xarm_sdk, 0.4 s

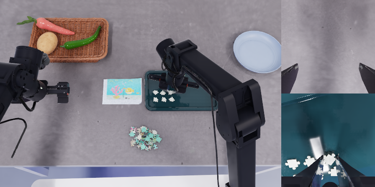R 380 -135 19, -2 0 -100, -24 -97 1, 17. L 312 264 139, 24 0 -97, -1 -100 0, 87. Camera -4 -3 848, 41 -2 -91, -3 -100 1
right.set_servo_cartesian([379.7, -135.5, 19.4, 179.5, 0.8, -14.0])
right.set_gripper_position(168)
left.set_servo_cartesian([311.7, 264.2, 138.7, -179.9, -13.6, -0.7])
left.set_gripper_position(841)

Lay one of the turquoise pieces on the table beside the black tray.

right.set_servo_cartesian([381.5, -136.8, 16.6, 179.4, 0.6, -14.1])
right.set_gripper_position(239)
left.set_servo_cartesian([311.7, 264.1, 138.9, -179.8, -13.6, -0.7])
left.set_gripper_position(850)
